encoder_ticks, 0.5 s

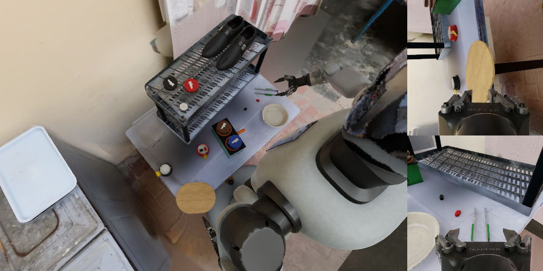R joints -69 42 24 42 23 28 -66, 359 -488 50, 55 60 -58, 74 -68 0, 86. L joints 135 -64 -14 -85 67 15 -49, 47 281 55, 88 -10 -46, -45 11 -88, 32. Camera 88 256 1091, 27 -21 -94, -62 -79 0
1259,2523,2321,2525,2312,2363,1301,86,3582,1321,1888,1078,2812,2217,1489,32

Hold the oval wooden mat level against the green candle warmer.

1259,2523,2321,2525,2312,2363,1301,86,3573,1221,1900,1122,2803,2215,1424,30
